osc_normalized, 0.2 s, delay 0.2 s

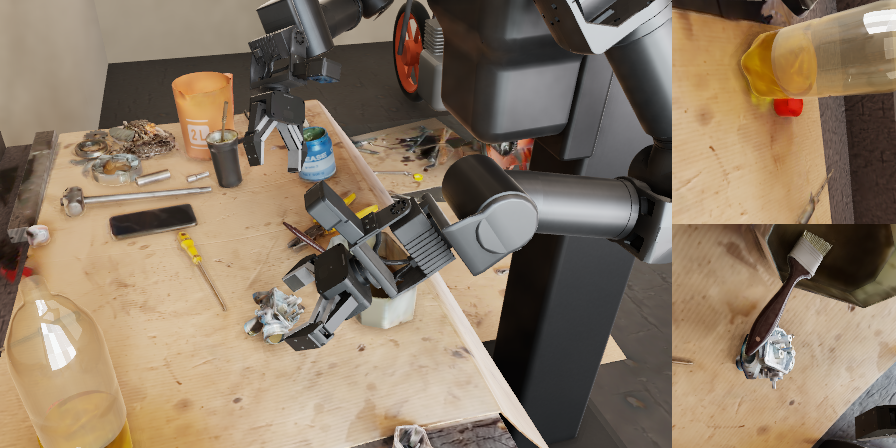R 320 -79 202, 18 59 -79, 78 40 48, 80. L 370 233 154, 83 -12 -55, -16 -99 -2, 107. Camera 440 823 701, -20 -80 -56, -97 25 -1

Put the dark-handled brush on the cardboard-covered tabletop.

[-0.018, 0.067, 0.016, -0.100, -0.022, 0.207, -0.37, 0.000, 0.000, 0.000, 0.000, 0.000, 0.000, -1.00]
